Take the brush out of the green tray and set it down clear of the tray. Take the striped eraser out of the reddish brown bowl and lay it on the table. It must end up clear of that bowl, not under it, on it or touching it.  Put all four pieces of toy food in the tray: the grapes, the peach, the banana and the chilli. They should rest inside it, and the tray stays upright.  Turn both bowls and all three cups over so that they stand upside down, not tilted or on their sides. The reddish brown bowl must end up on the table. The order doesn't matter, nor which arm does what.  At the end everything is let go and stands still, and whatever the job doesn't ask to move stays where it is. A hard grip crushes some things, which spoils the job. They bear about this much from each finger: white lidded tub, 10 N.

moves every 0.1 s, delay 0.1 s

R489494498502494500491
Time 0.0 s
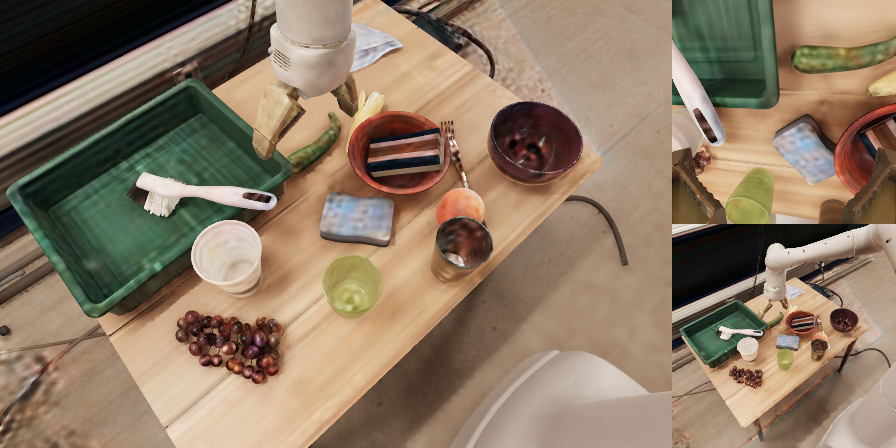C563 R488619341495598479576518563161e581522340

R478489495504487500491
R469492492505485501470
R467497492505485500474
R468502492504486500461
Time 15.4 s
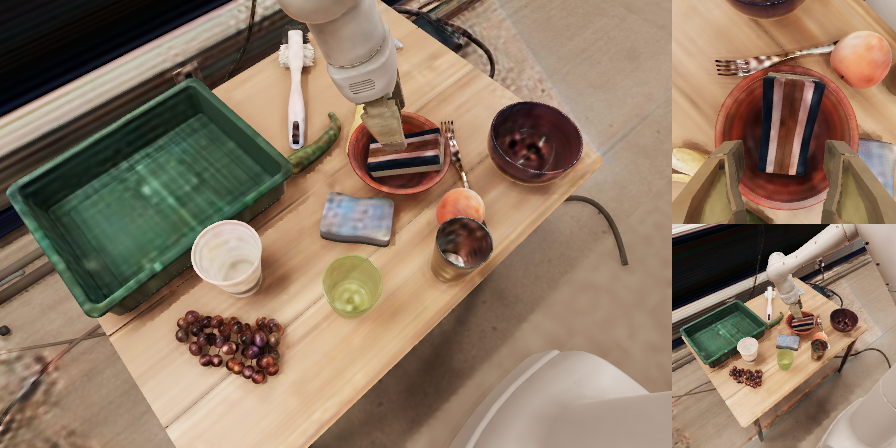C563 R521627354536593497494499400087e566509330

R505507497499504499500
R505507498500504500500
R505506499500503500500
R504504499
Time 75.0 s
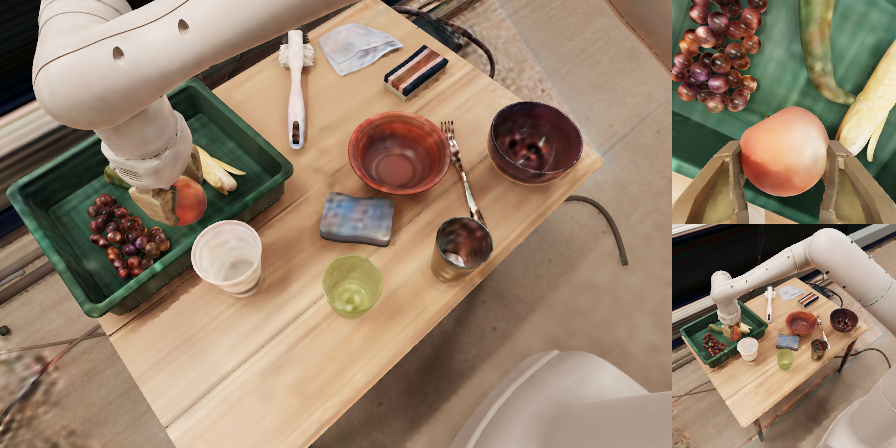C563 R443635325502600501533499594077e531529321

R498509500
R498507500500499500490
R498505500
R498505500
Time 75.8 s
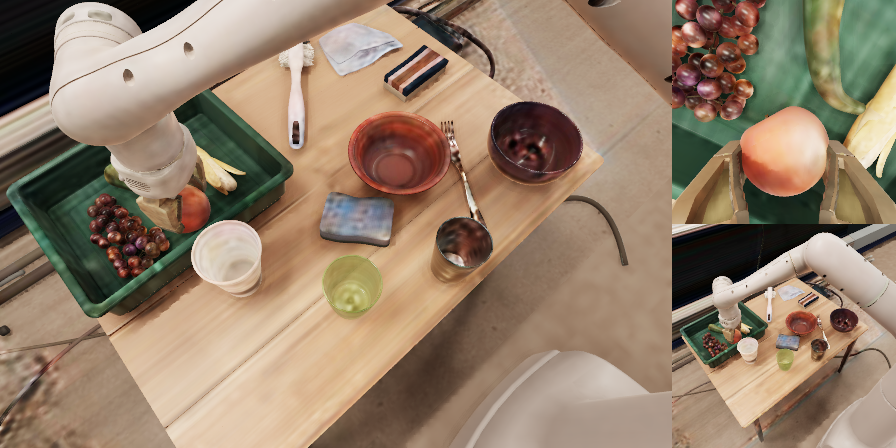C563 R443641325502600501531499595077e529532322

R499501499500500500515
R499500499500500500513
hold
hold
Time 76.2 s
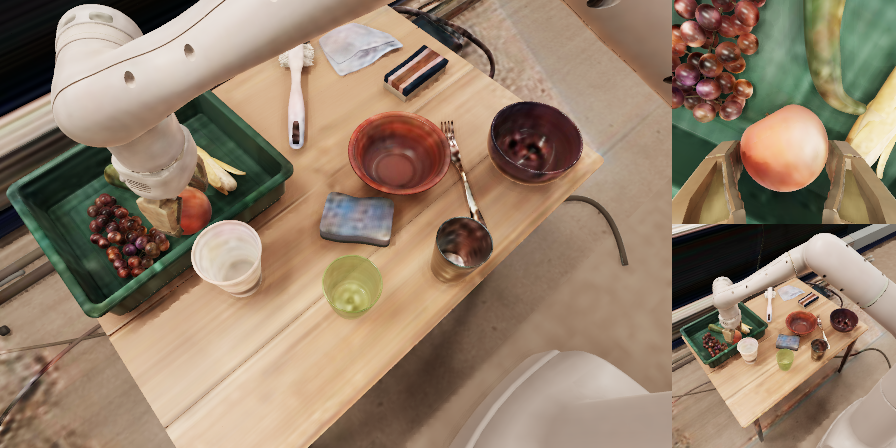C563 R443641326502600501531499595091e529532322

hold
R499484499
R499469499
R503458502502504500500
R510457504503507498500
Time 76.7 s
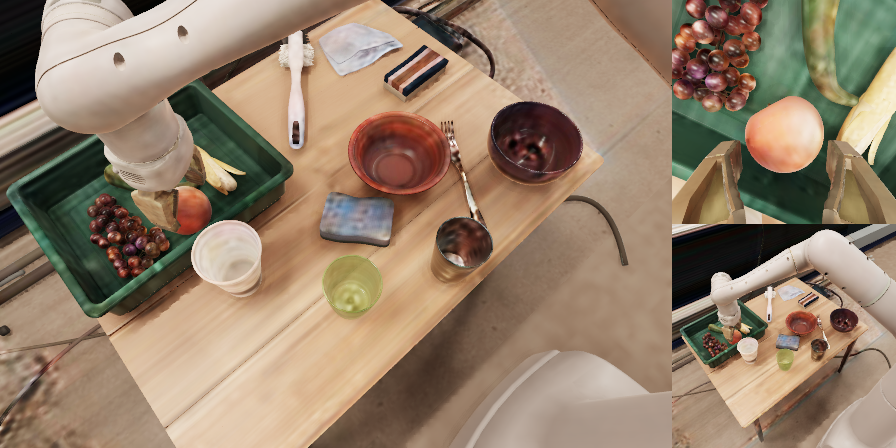C563 R443634325503600501532498595091e531529321

R521470506505509496494
R527483508506511496494
R531491509506511495488
R532492512506512495490
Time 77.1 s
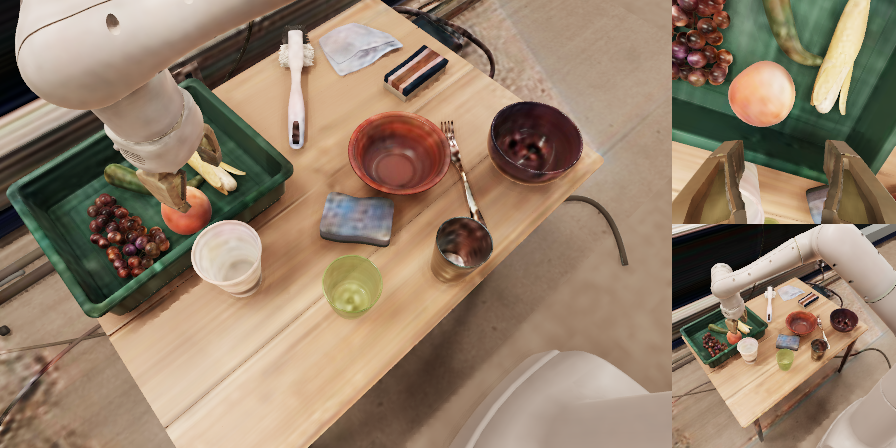C563 R452625327510599507545490589085e535520320

R533494511506512495486
R533495511506512495490
R532496512506511496486
R532497512506511496490
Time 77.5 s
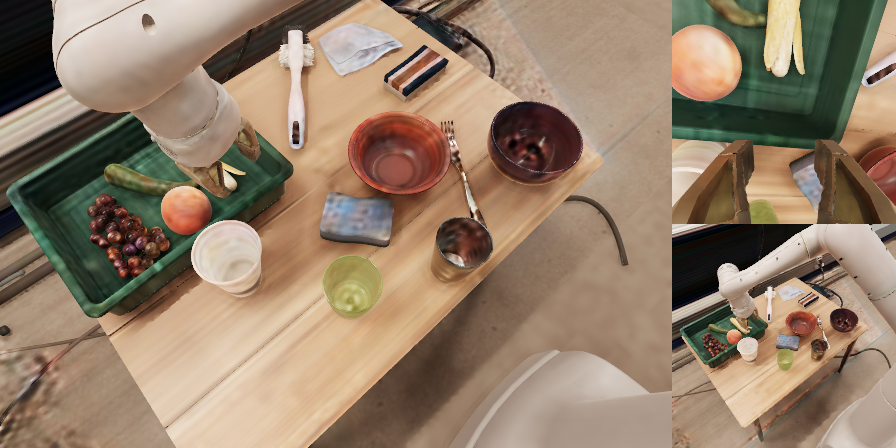C563 R466624331519597512559479578068e540516320

R533498511506512495486
R533499511506512495490
R533500510505512495487e506488496
R533500511505512495491e505488495
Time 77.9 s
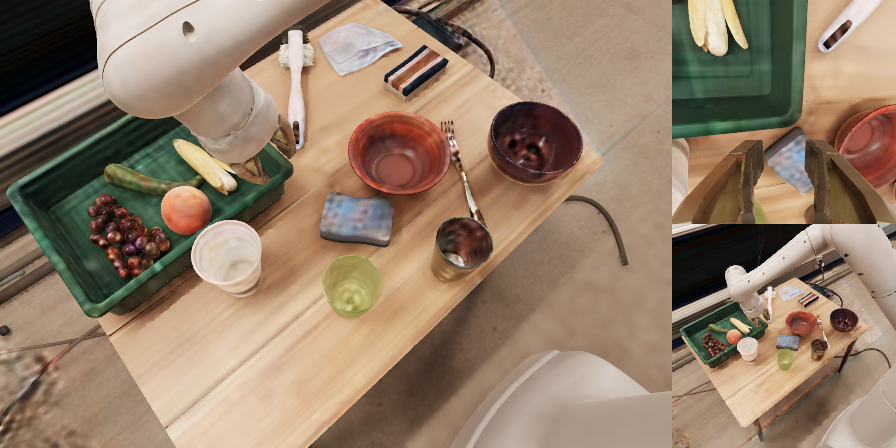C563 R479625335529594516569468564051e543513321

R530501510506511495494
R530503508506511495500
R519502505503506497500
R516503506503506498500
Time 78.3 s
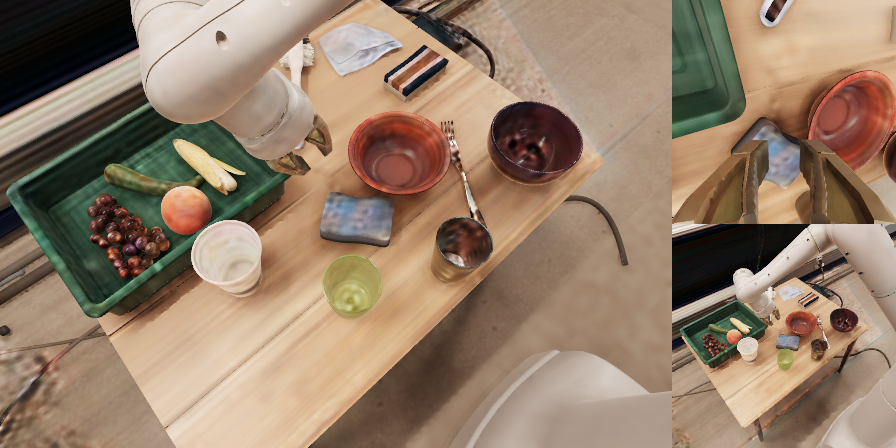C563 R491627338538591518576459550043e544510320

R519505506504508497500e498496496
R520506506503507497500e496496495
R509502503502503498500
R506503502502503499500
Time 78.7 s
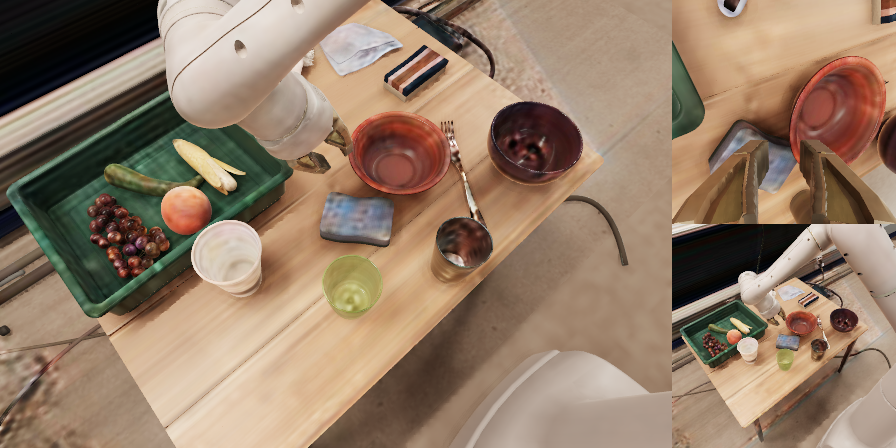C563 R498629341543589518578454542043e544510319

R506506502502504499500
R507507502501504498500
R506506502501503498500
R504505502501502499500e493499494
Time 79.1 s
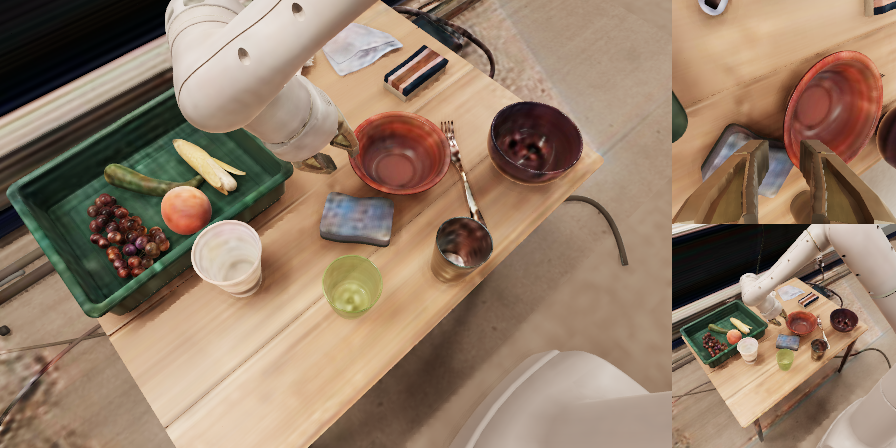C563 R500631341546587517579451537043e542511319

R504505501501502499500e492498493
R503503501502502499500
R502503501
R503504501501502499500
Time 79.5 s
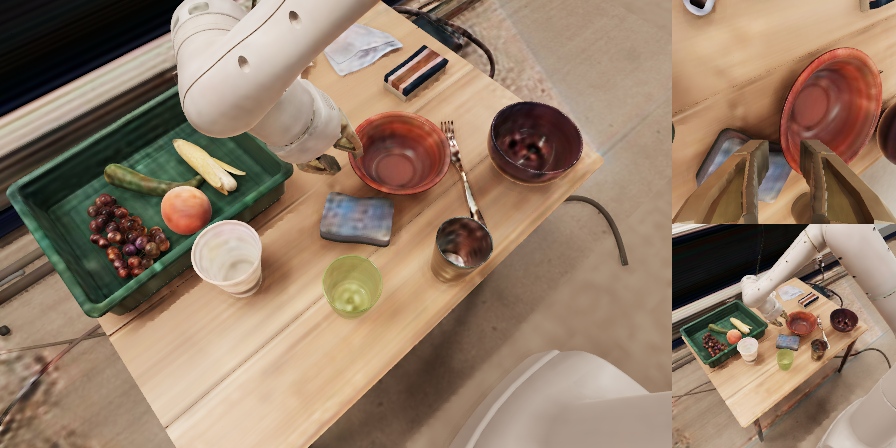C563 R501633342547586517580450533043e540511317

R503503501
hold
hold
hold
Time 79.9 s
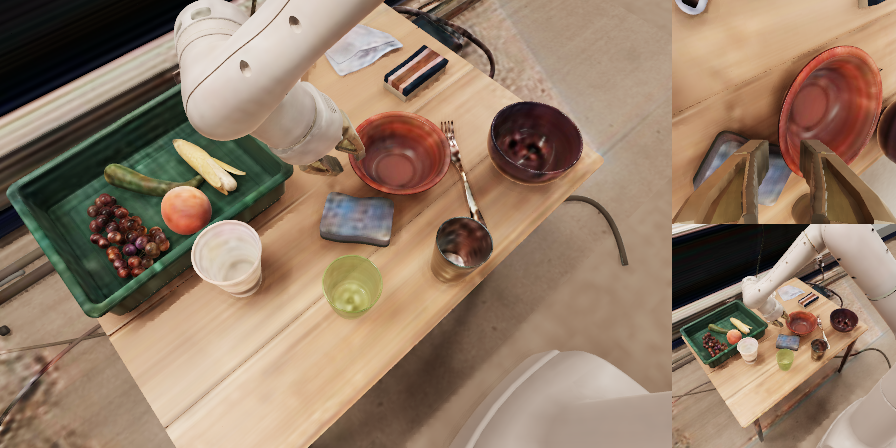C563 R502634342548586517580449532043e540511318

hold
R504509502
R508515503
R511516504
R507509503
R505508502
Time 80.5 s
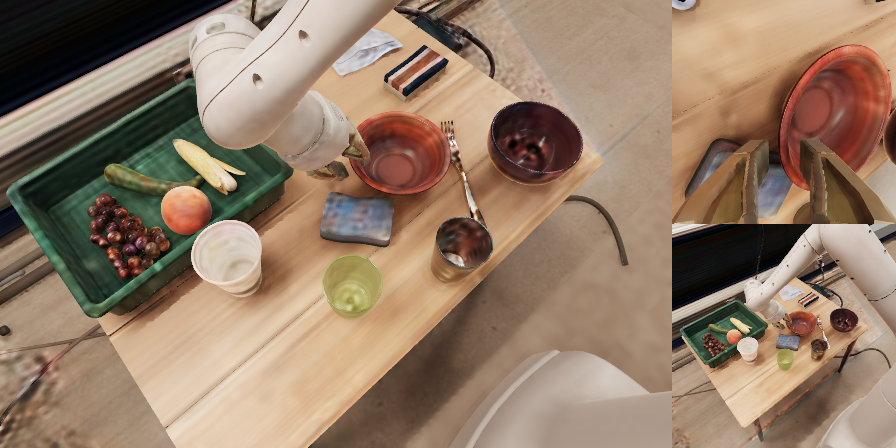C563 R505638343548586517580449532043e539513319

R505509502
R506509502
R505507502
R504505502
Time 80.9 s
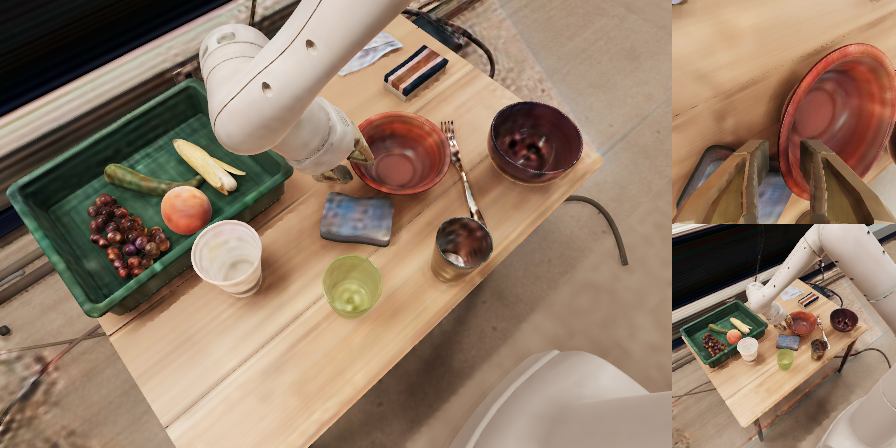C563 R506641343548586517580449532043e539514319

R503505502
R503505502
R504505502
R503504502
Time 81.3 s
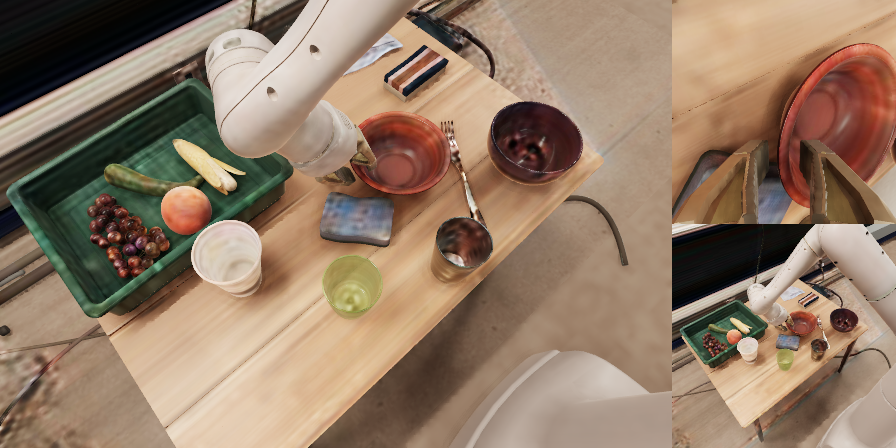C563 R507643344548586517580449532043e539515320

R502503501500500500460
R501502501500500500460
R501501501500500500472
R501500501500500501487
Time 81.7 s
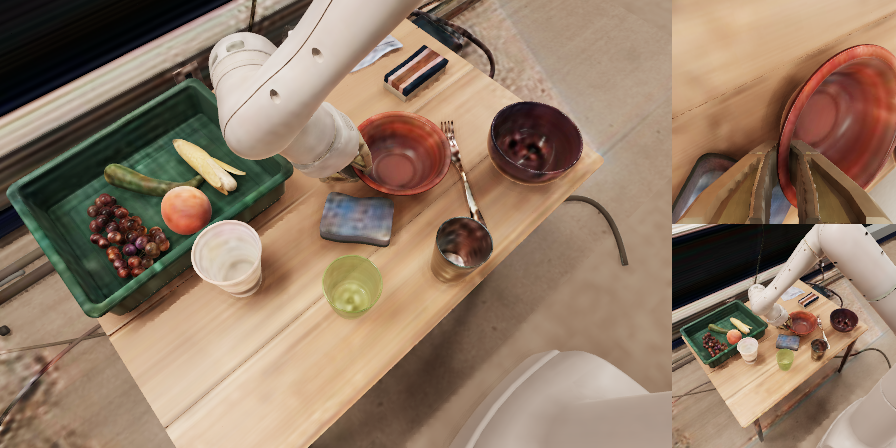C563 R508644344548586517580449532014e539515320

R501500501500500501487
R501500501500500500487
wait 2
R500490501499500502490
R500479501498499503490
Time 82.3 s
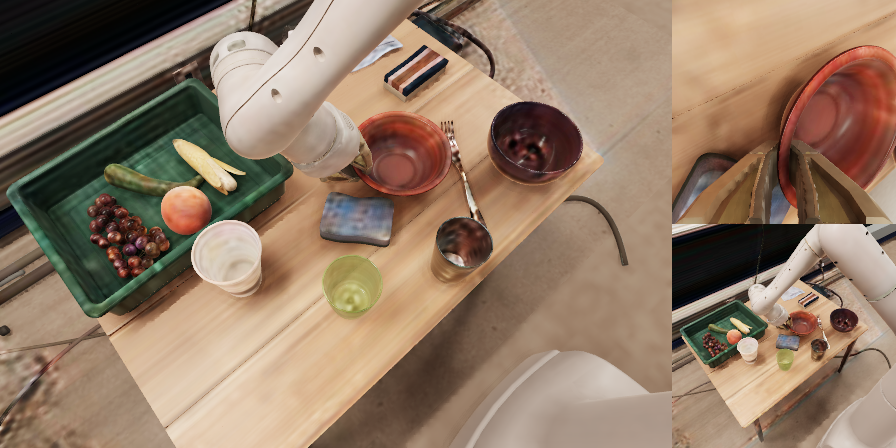C563 R508644344548586517580449532013e540515321

R499477501495499510490
R499482501492499516490
R502484504490499517490
R502484504490499517490
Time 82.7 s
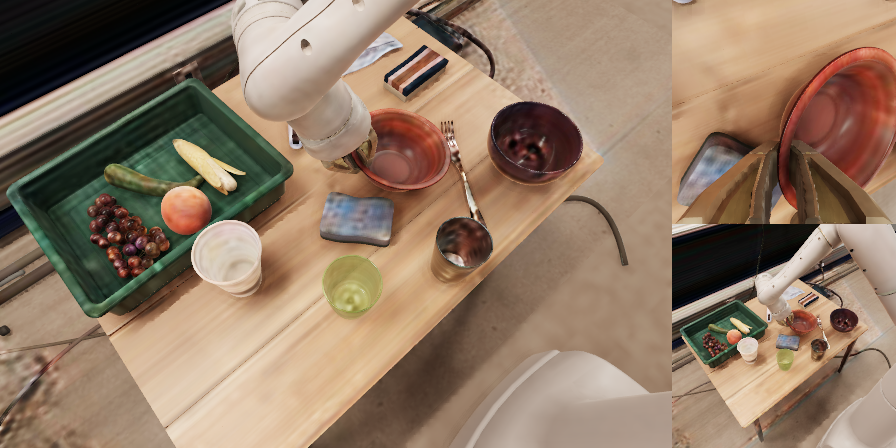C563 R507637343534594509585465539013e553508323

R502484504490500517490
R502484504490500517490
R502484506491500518490
R503484505491500518490
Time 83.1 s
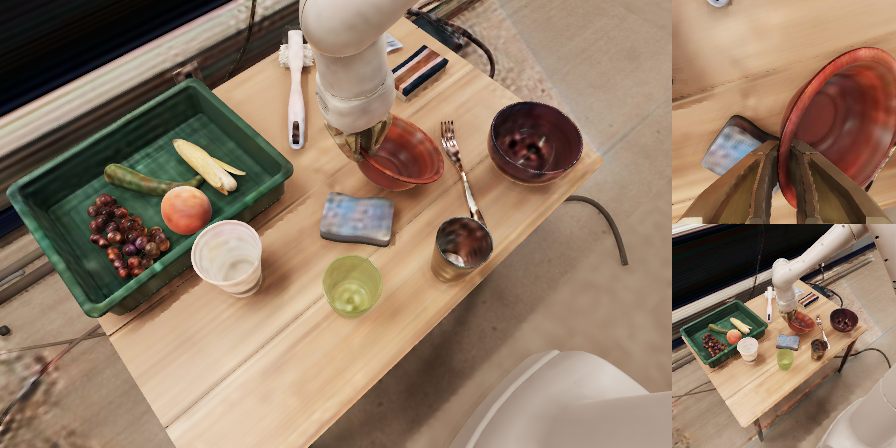C563 R507632344510599494589494544013e572504328

R504485506491500517490
R503485506490500517490
R503485507490500517490
R504487507490500517490
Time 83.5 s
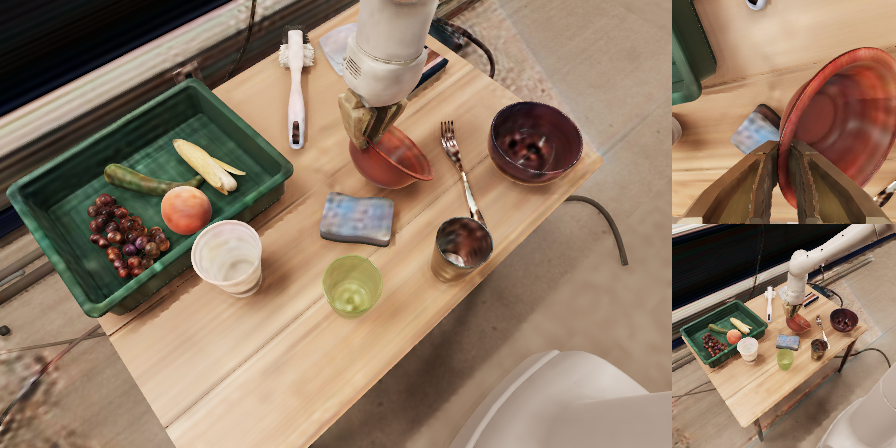C563 R507626345485597479586523546013e590504332

R504489507490500517490
R504489508490500517490
R504489509490500516490
R504489509490500516490
